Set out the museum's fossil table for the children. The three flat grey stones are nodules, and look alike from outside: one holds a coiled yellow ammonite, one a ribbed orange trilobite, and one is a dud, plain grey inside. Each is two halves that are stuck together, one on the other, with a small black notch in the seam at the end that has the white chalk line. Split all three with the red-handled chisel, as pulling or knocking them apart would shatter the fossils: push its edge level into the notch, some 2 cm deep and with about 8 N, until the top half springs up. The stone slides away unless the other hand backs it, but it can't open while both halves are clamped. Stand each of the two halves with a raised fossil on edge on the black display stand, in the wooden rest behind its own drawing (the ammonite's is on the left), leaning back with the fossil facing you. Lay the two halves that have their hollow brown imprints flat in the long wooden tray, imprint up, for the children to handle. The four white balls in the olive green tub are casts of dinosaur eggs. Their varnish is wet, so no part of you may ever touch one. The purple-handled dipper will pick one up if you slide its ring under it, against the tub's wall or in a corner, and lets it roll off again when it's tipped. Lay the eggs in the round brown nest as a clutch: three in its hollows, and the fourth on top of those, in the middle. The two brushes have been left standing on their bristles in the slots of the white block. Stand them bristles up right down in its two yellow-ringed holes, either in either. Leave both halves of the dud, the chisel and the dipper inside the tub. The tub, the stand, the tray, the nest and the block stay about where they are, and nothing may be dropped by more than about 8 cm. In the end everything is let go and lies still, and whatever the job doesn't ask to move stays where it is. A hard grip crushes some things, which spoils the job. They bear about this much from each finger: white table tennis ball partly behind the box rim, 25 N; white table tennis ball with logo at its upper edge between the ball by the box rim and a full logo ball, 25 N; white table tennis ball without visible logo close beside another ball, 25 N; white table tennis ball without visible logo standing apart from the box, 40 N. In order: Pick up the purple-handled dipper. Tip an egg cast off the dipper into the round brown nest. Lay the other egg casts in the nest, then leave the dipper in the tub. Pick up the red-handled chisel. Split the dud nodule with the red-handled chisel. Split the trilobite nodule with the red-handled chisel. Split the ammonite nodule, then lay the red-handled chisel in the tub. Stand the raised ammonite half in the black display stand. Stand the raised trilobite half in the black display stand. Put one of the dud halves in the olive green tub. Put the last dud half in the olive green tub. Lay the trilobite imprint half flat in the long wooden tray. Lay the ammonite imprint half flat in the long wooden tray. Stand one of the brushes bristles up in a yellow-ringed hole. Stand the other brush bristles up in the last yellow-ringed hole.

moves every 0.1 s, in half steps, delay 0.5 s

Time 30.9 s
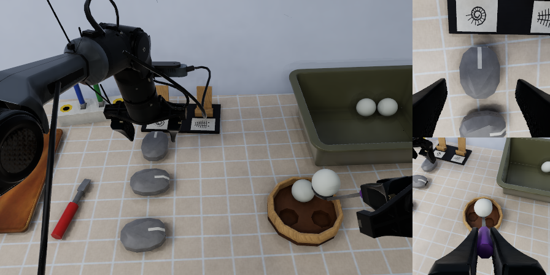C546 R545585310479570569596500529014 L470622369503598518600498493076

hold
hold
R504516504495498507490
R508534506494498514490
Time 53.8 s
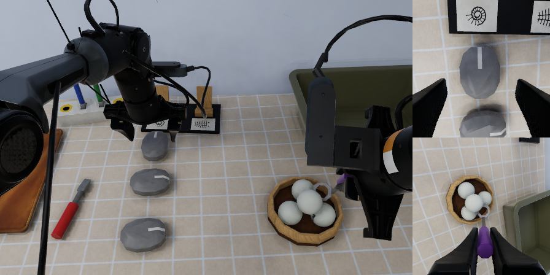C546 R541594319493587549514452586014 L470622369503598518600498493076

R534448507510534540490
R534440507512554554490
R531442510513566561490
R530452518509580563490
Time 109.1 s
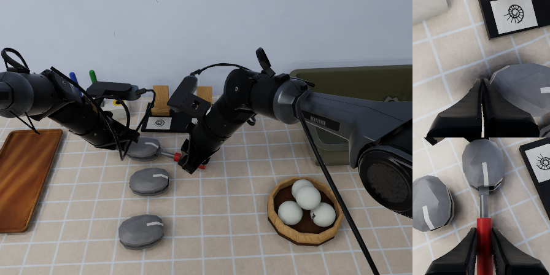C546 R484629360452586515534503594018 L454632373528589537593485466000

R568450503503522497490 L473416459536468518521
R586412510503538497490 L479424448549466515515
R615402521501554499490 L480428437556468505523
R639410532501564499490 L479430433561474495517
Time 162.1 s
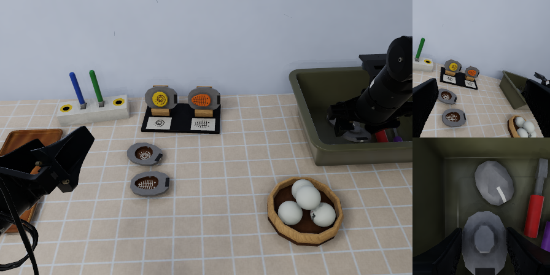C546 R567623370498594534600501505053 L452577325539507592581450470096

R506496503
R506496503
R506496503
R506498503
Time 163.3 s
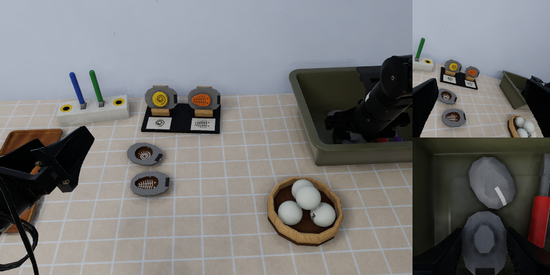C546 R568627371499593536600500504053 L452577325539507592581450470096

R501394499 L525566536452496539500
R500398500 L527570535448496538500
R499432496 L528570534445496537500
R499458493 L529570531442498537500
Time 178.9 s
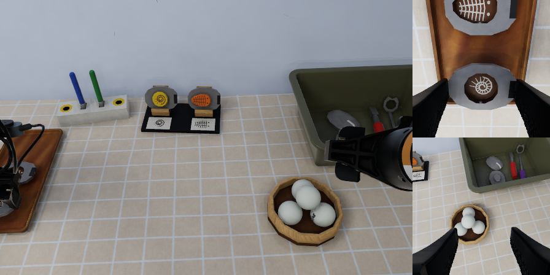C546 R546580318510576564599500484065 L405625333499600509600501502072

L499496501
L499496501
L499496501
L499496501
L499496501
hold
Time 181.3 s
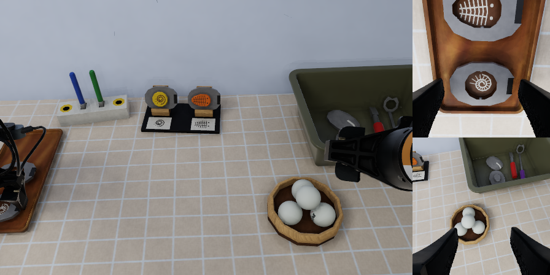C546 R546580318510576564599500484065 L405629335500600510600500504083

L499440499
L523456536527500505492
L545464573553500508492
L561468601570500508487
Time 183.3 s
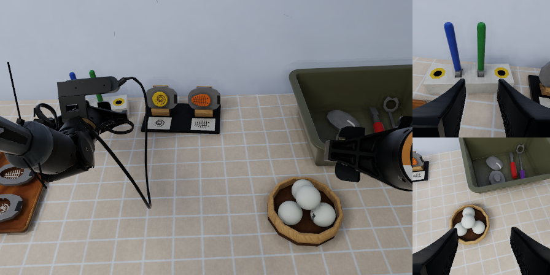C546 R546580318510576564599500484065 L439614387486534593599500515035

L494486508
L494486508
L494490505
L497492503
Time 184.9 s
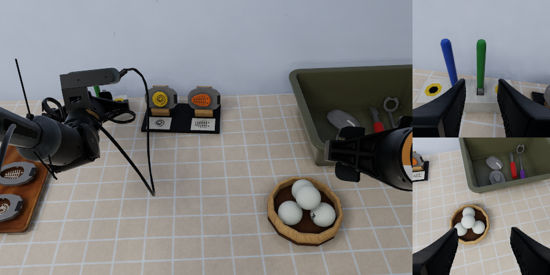C546 R546580318510576564599500484065 L438612394485529595599500516035

L501514504
L503512500496500501465
L503512500497500500465
L504512499497500500480
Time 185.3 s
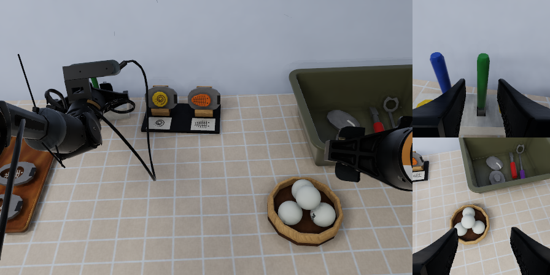C546 R546580318510576564599500484065 L436614400484529594599500516035

L504514499497500500490
L504512499497500500490
L503510497497502500490
L503484500
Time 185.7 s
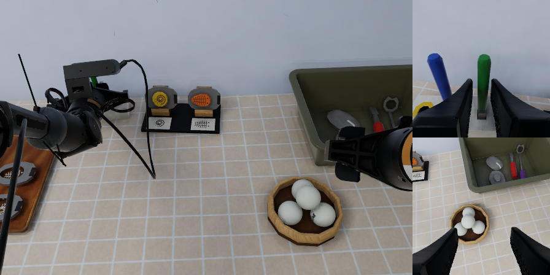C546 R546580318510576564599500484065 L436614401484529594599500517011

L503458503
L501430499
L502398496
L504404477494510508490
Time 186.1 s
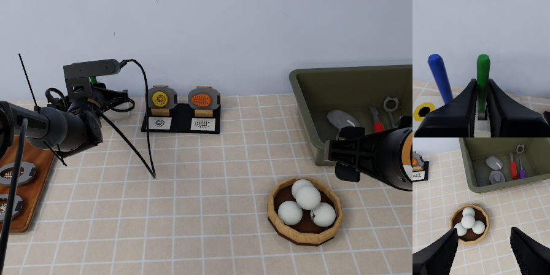C546 R546580318510576564599500484065 L436614401484529594599500517010

L509426459485518516490
L516480426462540535490
L519526403443558550490
L524550388432572562490
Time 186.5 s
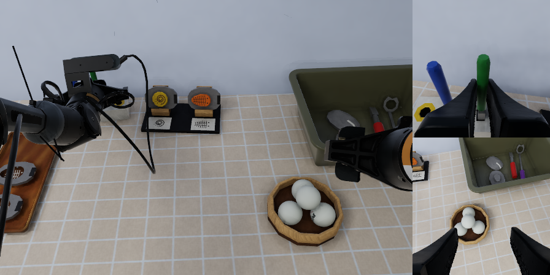C546 R546580318510576564599500484065 L437609401485533593599501516010

L524556382431578569490
L527556377432584577490
L526556375432588577490
L522556373430592581490
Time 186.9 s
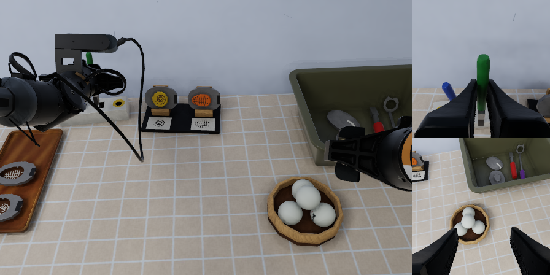C546 R546580318510576564599500484065 L440603392496547588599515496010

L525550376429596582490
L522544382429594585490
L514546386427592586490
L507546404436576575490
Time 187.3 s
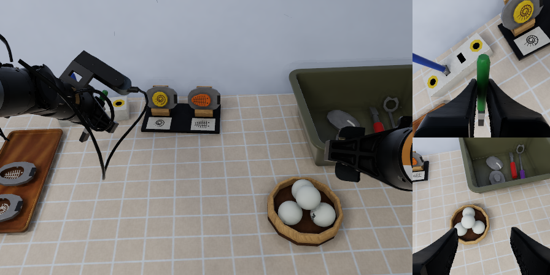C546 R546580318510576564599500484065 L444614372507580560573537443010

L500544424446562566490
L495538456469536540490
L492532480485518522490
L493522495497506508490
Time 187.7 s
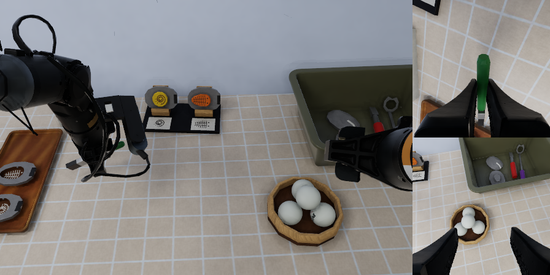C546 R546580318510576564599500484065 L449623352489597522515524404010

L492514500500504506490
L493508501
L494504500
L494502500500500503526
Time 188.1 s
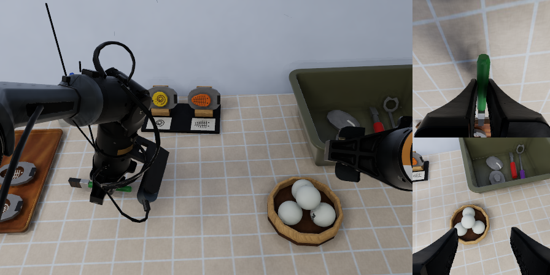C546 R546580318510576564599500484065 L451631342469595506484501401010

L494500500500500503526
L494500500500500503519
L494498500
L496498498
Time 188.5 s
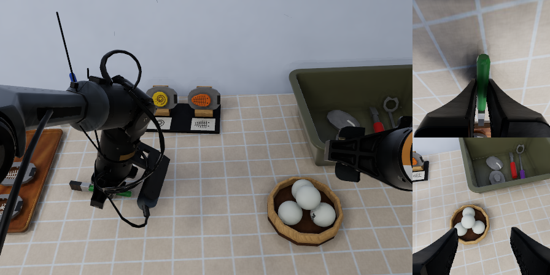C546 R546580318510576564599500484065 L450632342468594506483501401011

L496498498
hold
L496466498503482494500
L494434497507462490500
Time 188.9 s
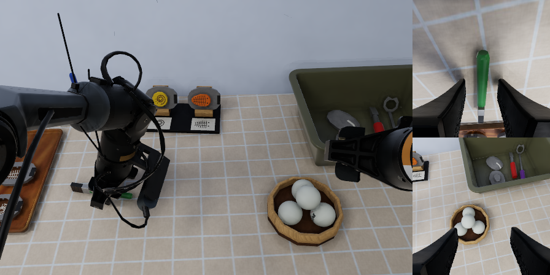C546 R546580318510576564599500484065 L450633342467594506483500401035

L496438498512444483500
L499456501514432479500
L499480501514428479500
L501488501512426478500
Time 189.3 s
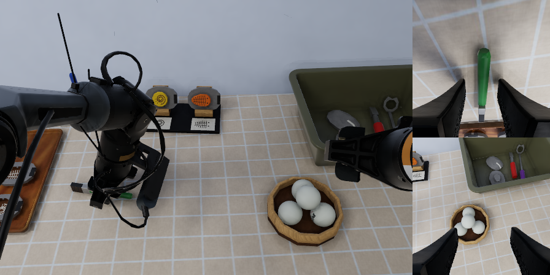C546 R546580318510576564599500484065 L450632342466594506484501401035

L501490501512426478500
L503488503511426479500
L503486506511426479500
L504486507511424479500
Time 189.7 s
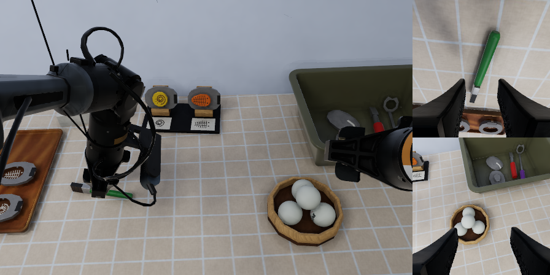C546 R546580318510576564599500484065 L449625342472596502517507402035

L503486506506424480500
L503486506505424482500
L504486507505426482500
L503488506504426480500
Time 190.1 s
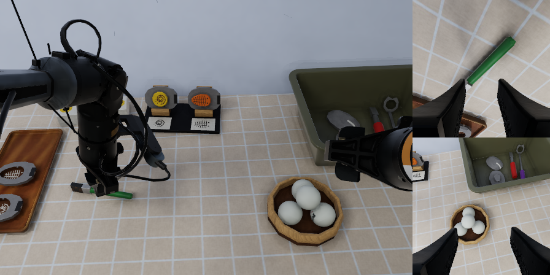C546 R546580318510576564599500484065 L448625342480598498555509417035

L503488506502424482500
L504488507499424482500
L504486507499424482500
L504486507499426482500
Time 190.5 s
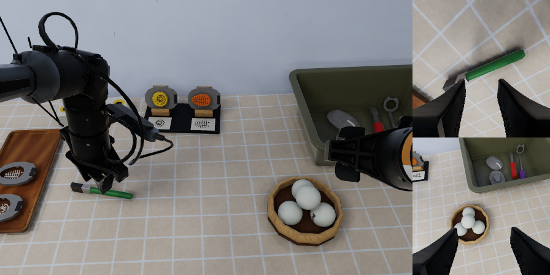C546 R546580318510576564599500484065 L448625343490599494585506447035

L504488507495426483500
L503488506492426483500
L503488506492426483500
L502490509492426483500
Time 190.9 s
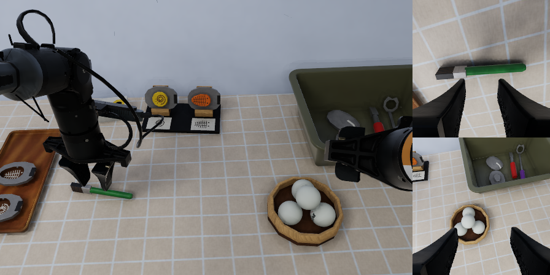C546 R546580318510576564599500484065 L447625343500600491599499486035

L503492506489426483500
L503492506487426482500
L501494504485426484500
L503494503484426482500
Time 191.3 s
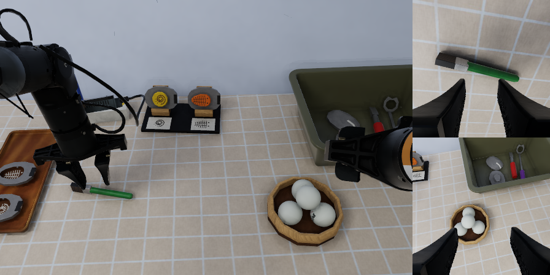C546 R546580318510576564599500484065 L447624343511599490596492527035

L501496501474408478500
L501496501467388473500
L504502502470406476500
L510510502477432481500
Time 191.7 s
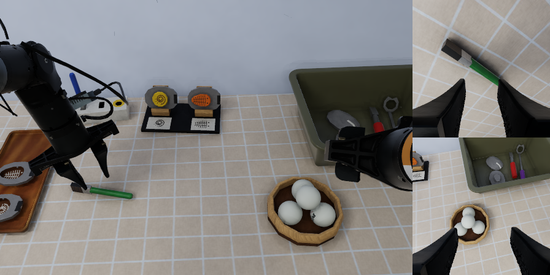C546 R546580318510576564599500484065 L446623344522597491577489563035

L513514505489466488500
L513514505496484493500
L508508506500492497500
L505504506
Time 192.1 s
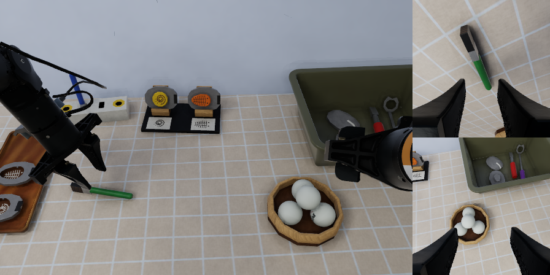C546 R546580318510576564599500484065 L445623344536593492532496595035

L504502507
L505502506
L505500506
L505500506
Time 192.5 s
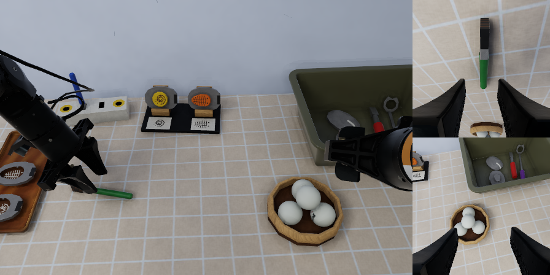C546 R546580318510576564599500484065 L447625343540591492519501598035

L504500504
hold
hold
hold
hold
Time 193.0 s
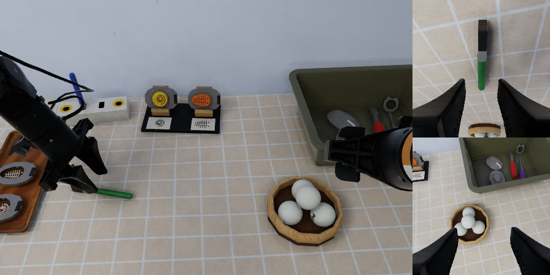C546 R546580318510576564599500484065 L447625344541591493518500598035

L503518497
L504534496
L507540496
L510536499
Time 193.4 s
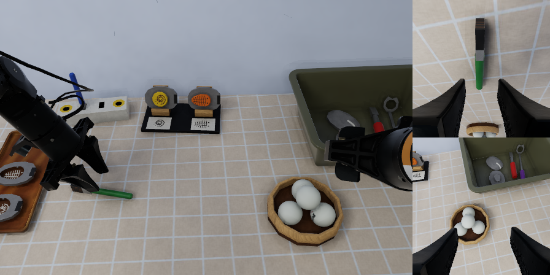C546 R546580318510576564599500484065 L447625344541591493517500599035

L510522499
L510514499
L506506500
L503502500
hold
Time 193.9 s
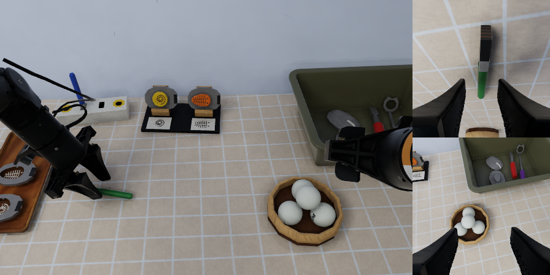C546 R546580318510576564599500484065 L448631344541591493515501599035

hold
L503500500501502499464
L503500500501504499464
L501500499500502500479
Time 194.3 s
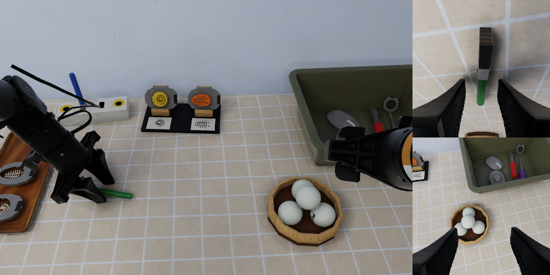C546 R546580318510576564599500484065 L449632343541591493515500599035

L500500500500502500490
L500500500500500500490
L500500500500500500490
L500454508510506505490
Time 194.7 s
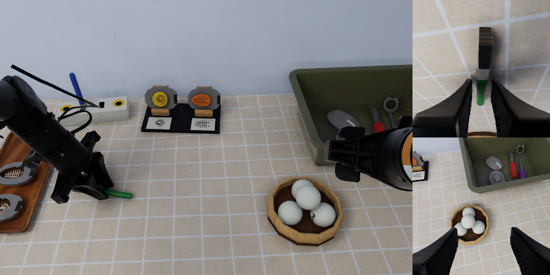C546 R546580318510576564599500484065 L449632343542591493516500599011

L498410518517512509490
L495402556549532523490
L491414590576548538490
L490436618594566552490
L486444641604572562490
L484448645602574569490
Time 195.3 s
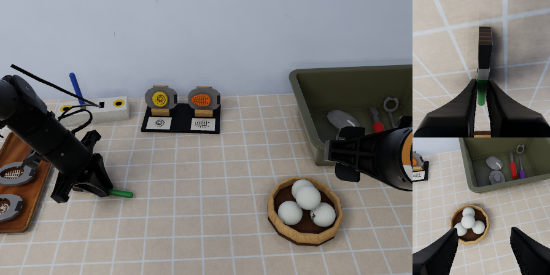C546 R546580318510576564599500484065 L449629344540591495519497598011

L484444645598574573490
L484440645595572579490
L487440645592568581490
L487442642587560580490
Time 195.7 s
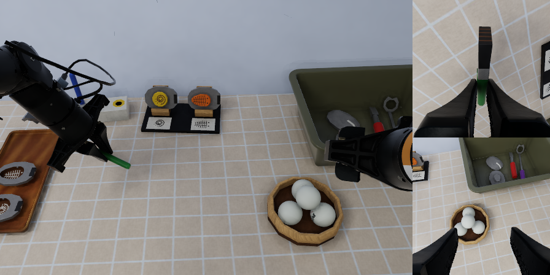C546 R546580318510576564599500484065 L449618361523594527552465578011

L489440638586556578490
L492458600563538556490
L498478562541522536490
L493490531522508515490
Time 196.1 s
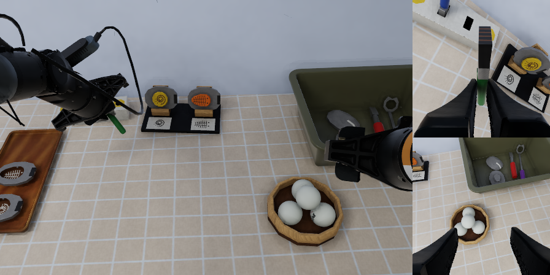C546 R546580318510576564599500484065 L447612383507575566590467528011

L491490519515502505490
L491482514511500500490
L491480511508498500490
L490480510507498499490
